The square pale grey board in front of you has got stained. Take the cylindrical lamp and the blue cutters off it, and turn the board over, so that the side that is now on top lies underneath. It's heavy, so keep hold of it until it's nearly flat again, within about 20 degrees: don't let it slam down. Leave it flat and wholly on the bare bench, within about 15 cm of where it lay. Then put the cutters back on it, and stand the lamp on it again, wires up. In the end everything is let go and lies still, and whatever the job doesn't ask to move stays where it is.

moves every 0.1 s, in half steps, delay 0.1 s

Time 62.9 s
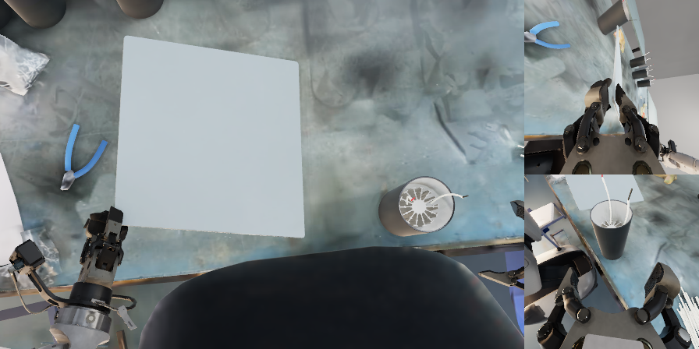C581 R590723257418541541545500590120e635618229 L443715267510535593548416526007e378643188

L507570477490490476495e519548475
L509570476490490476495e519546475
L504568480491492478495
L501572483491494478494
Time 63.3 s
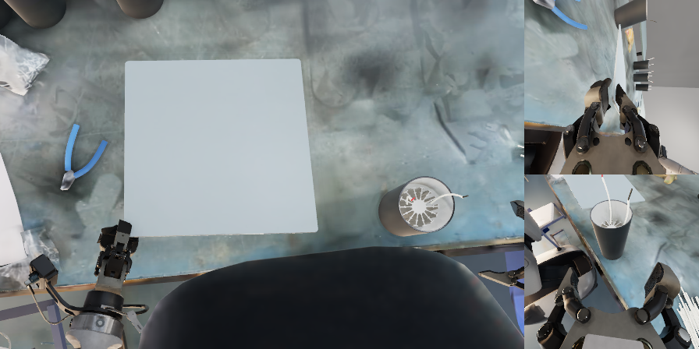C581 R590723257418541541545500590120e635618229 L443731263509540591529411536008e381652185

L501570485491496480494
L505546488496498487494
L504538492498500488493
L503538495498500488493
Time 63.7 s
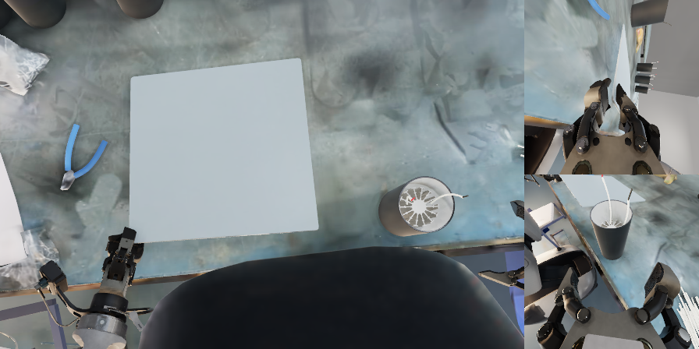C581 R590723257418541541545500590120e635618229 L443740262511543590521411540008e383656184

L503536497497500490493
L503528497497500490493
L503520497499500492492
L504516499500500494492e509512489
